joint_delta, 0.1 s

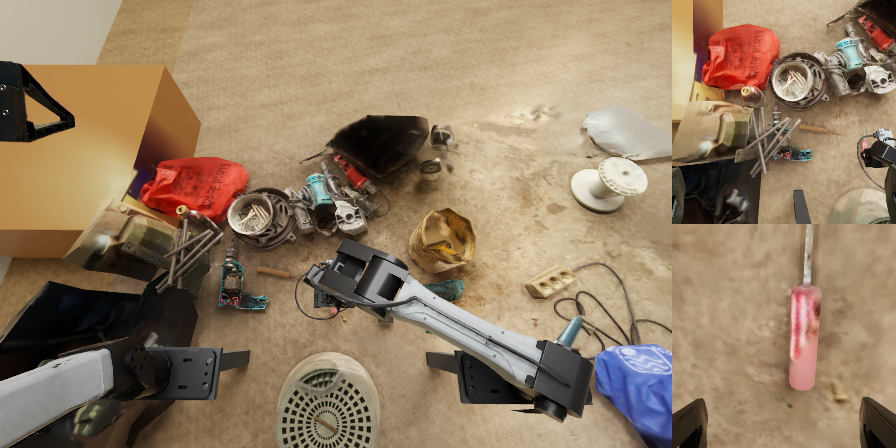R joints 60 189 99 7 -3 59, 178 20 95, 2 14 -99, 2 -99 -14, 77. L joints 12 76 98 -83 6 12, 275 352 811, 49 1 -87, -2 -100 -2, 98. Camera 55 2 1059, 37 1 -93, 1 -100 0

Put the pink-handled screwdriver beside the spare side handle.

R498526509505497504499 L500500500500500500501
